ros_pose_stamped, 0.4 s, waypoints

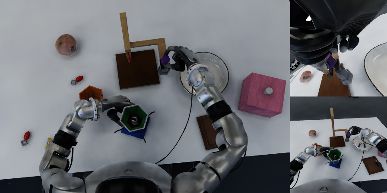R 412 -111 137, 5 70 -72, -100 5 -1, 25, tips -12 -77 136, -11 -115 134, 0 -77 86, 15 -79 83, 27 -83 74. L 222 4 90, -64 -59 -49, 68 -74 1, 53, tips -4 66 135, -6 132 132, 6 81 80, 21 84 75, 35 84 71. Camera 69 -38 956, 26 0 -97, -1 -100 0
right_pose: {position: {x: 0.4118, y: -0.1114, z: 0.1368}, orientation: {x: -0.639, y: 0.671, z: 0.255, w: 0.277}}
right_gripper: {position: 0.0249}
right_thumb: {thumb_x: -0.0120, thumb_y: -0.0772, thumb_z: 0.1361}
right_index: {index_x: -0.0114, index_y: -0.1147, index_z: 0.1343}
right_middle: {middle_x: 0.0003, middle_y: -0.0766, middle_z: 0.0860}
right_ring: {ring_x: 0.0151, ring_y: -0.0793, ring_z: 0.0826}
right_little: {little_x: 0.0271, little_y: -0.0831, little_z: 0.0738}
left_pose: {position: {x: 0.2215, y: 0.0043, z: 0.0902}, orientation: {x: 0.807, y: 0.310, z: -0.466, w: 0.187}}
left_gripper: {position: 0.0528}
left_thumb: {thumb_x: -0.0039, thumb_y: 0.0656, thumb_z: 0.1354}
left_index: {index_x: -0.0063, index_y: 0.1324, index_z: 0.1321}
left_middle: {middle_x: 0.0062, middle_y: 0.0806, middle_z: 0.0795}
left_ring: {ring_x: 0.0206, ring_y: 0.0835, ring_z: 0.0754}
left_little: {little_x: 0.0354, little_y: 0.0839, little_z: 0.0708}

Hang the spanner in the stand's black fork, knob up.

right_pose: {position: {x: 0.4109, y: -0.1108, z: 0.1297}, orientation: {x: -0.639, y: 0.671, z: 0.254, w: 0.277}}
right_gripper: {position: 0.0415}
right_thumb: {thumb_x: -0.0134, thumb_y: -0.0731, thumb_z: 0.1373}
right_index: {index_x: -0.0130, index_y: -0.1214, index_z: 0.1352}
left_pose: {position: {x: 0.2213, y: 0.0058, z: 0.0902}, orientation: {x: 0.807, y: 0.311, z: -0.466, w: 0.188}}
left_gripper: {position: 0.0433}
left_thumb: {thumb_x: -0.0041, thumb_y: 0.0651, thumb_z: 0.1354}
left_index: {index_x: -0.0061, index_y: 0.1319, index_z: 0.1322}
left_middle: {middle_x: 0.0061, middle_y: 0.0807, middle_z: 0.0792}
left_ring: {ring_x: 0.0206, ring_y: 0.0835, ring_z: 0.0755}
